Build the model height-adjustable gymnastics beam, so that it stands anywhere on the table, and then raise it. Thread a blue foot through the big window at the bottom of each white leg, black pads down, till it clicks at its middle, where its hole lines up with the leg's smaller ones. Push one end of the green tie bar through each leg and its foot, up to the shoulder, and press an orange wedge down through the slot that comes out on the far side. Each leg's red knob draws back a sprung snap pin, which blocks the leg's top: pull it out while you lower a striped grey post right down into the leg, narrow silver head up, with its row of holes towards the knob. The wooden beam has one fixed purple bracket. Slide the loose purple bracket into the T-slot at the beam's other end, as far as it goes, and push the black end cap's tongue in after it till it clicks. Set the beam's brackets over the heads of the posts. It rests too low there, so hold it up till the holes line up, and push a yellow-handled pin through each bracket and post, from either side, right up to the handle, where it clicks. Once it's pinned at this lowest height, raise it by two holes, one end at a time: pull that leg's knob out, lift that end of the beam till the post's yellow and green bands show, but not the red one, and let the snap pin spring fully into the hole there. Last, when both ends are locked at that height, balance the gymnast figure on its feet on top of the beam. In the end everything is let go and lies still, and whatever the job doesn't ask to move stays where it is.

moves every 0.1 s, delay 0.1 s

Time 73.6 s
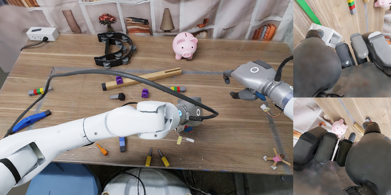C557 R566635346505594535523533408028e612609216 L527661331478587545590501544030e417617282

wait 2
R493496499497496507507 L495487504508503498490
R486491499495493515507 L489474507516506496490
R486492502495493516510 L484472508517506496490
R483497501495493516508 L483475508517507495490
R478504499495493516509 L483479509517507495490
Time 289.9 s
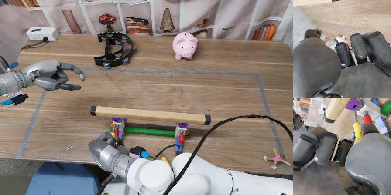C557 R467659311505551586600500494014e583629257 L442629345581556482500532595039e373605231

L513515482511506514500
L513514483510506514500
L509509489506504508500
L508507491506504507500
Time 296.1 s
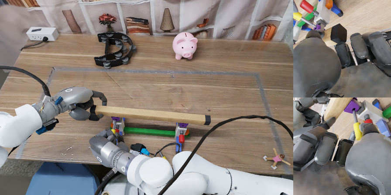C557 R466660315505550587600502493014e583629257 L457651333547588495509501600026e372604224

R500500500500500500490 L500500500
R500500500
hold
hold
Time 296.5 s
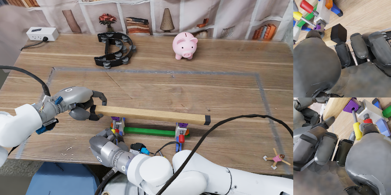C557 R466660315505550586600501494014e583628257 L457651333547588495509501600026e372604224

R500499502
R500499499
R500500496
R499500494
R499500492
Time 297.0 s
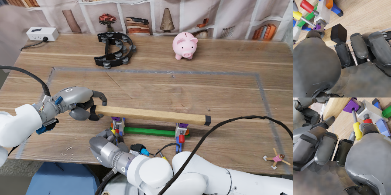C557 R466660314505550587600501493014e583629257 L457651333547588495509501600026e372604224

R499499491
R499499492
R499500495
R499500498
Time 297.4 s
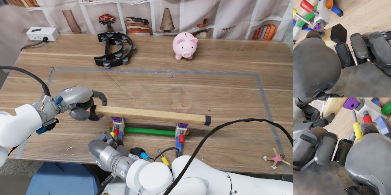C557 R466660312505550587600502493014e583629256 L457651333547588495509501600026e372604224

hold
hold
R501499500499500500490
R501498502498500501490 L499501501
R502496505
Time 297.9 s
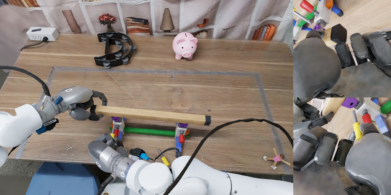C557 R466661311505551586600502493014e583629256 L457651333547588495509501600026e372604224

R503496507499502501490
R502497505
R501498504
R501499502
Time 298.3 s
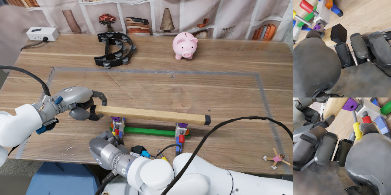C557 R467660312505552585600503492014e583629256 L457651333547588495509501600026e372604224

R501499502
R500499502
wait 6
R500500501
hold
R500500502500500499490
hold
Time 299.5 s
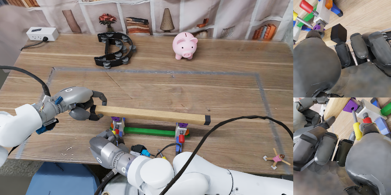C557 R467659313506552585600503492014e583629256 L457651333547588495509501600026e372604224

R501500505
R501501507
R501501505
R501501505
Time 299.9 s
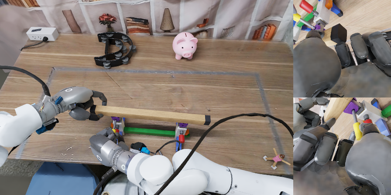C557 R467659315506552585600502492014e583628257 L457651333547588495509501600026e372604224

R501500506
R501500506
R501500506
R501500507
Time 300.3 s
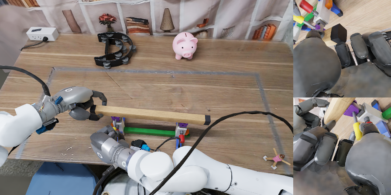C557 R467659317506552585600502492014e583628258 L457651333547588495509501600026e372604224

R501500505
R501500506
R501500507
R501500506
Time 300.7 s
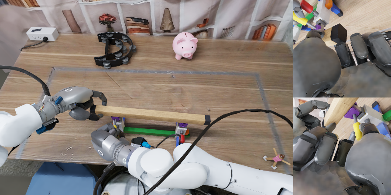C557 R467659319506552585600502492014e583627259 L457651333547588495509501600026e372604224

R500500500
R500500500
hold
hold
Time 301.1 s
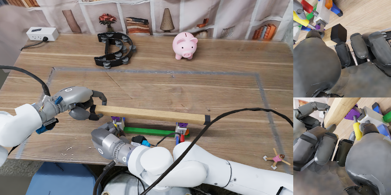C557 R467659319506552585600502491014e582627259 L457651333547588495509501600026e372604224

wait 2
R500500498
R500500497
R500501497
R500501501
R500500505
R501500505
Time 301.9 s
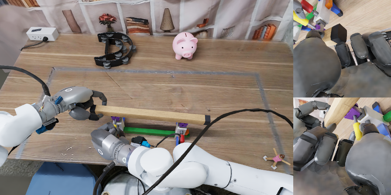C557 R467659319506552585600502492014e582627259 L457651333547588495509501600026e372604224

R501500506
R501500507
R501500507
R501500507
